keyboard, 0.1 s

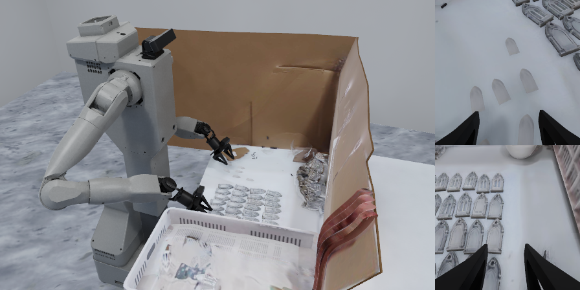R -38 1181 1215, 84 50 -18, -26 9 -96, 36. L 63 1244 1673, 65 60 -47, -64 11 -76, 56. Camera 1306, 0 56 83, 100 0 0

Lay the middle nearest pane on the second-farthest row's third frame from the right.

L> a5 f3 s2 e2 j1
